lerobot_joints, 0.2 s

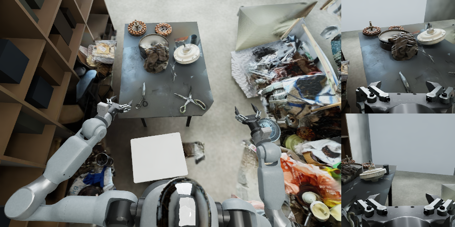R joints -72 46 50 119 46 -35 -9, 546 -341 215, 94 22 -27, 23 -97 1, 93. L joints 86 0 -54 -120 -97 29 -18, 544 318 224, 80 -21 -56, -26 -97 -1, 92. Camera 65 36 1211, 38 2 -92, 6 -100 0
{"right_j1.pos": -71.8, "right_j2.pos": 46.2, "right_j3.pos": 50.4, "right_j4.pos": 118.8, "right_j5.pos": 46.3, "right_j6.pos": -34.8, "right_j7.pos": -9.0, "right_grip.pos": 92, "left_j1.pos": 85.8, "left_j2.pos": 0.0, "left_j3.pos": -54.0, "left_j4.pos": -119.7, "left_j5.pos": -97.4, "left_j6.pos": 28.8, "left_j7.pos": -17.6, "left_grip.pos": 91}

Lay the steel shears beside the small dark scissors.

{"right_j1.pos": -65.4, "right_j2.pos": 42.0, "right_j3.pos": 42.4, "right_j4.pos": 116.6, "right_j5.pos": 50.8, "right_j6.pos": -38.0, "right_j7.pos": -5.7, "right_grip.pos": 50, "left_j1.pos": 89.8, "left_j2.pos": 8.0, "left_j3.pos": -52.1, "left_j4.pos": -123.1, "left_j5.pos": -103.6, "left_j6.pos": 19.7, "left_j7.pos": -23.3, "left_grip.pos": 49}
